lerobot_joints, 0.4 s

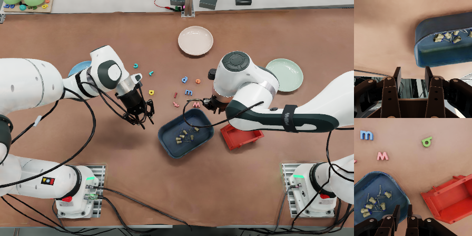R joints 27 -2 30 -132 1 129 66, 268 -98 198, -1 -2 -100, -15 -99 2, 17. L joints -8 -1 -25 -145 -46 116 -27, 229 197 156, -56 -39 -73, 45 -88 13, 40. Camera -50 57 1034, 33 1 -94, -1 -100 -2
{"right_j1.pos": 27.5, "right_j2.pos": -1.5, "right_j3.pos": 30.4, "right_j4.pos": -132.0, "right_j5.pos": 0.6, "right_j6.pos": 129.5, "right_j7.pos": 65.6, "right_grip.pos": 19, "left_j1.pos": -8.1, "left_j2.pos": -0.8, "left_j3.pos": -24.6, "left_j4.pos": -144.5, "left_j5.pos": -45.9, "left_j6.pos": 116.0, "left_j7.pos": -26.8, "left_grip.pos": 45}

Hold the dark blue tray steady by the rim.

{"right_j1.pos": 30.1, "right_j2.pos": 0.9, "right_j3.pos": 33.1, "right_j4.pos": -133.2, "right_j5.pos": -0.2, "right_j6.pos": 133.6, "right_j7.pos": 72.9, "right_grip.pos": 20, "left_j1.pos": -9.3, "left_j2.pos": 6.0, "left_j3.pos": -25.9, "left_j4.pos": -145.2, "left_j5.pos": -51.5, "left_j6.pos": 121.0, "left_j7.pos": -22.9, "left_grip.pos": 45}
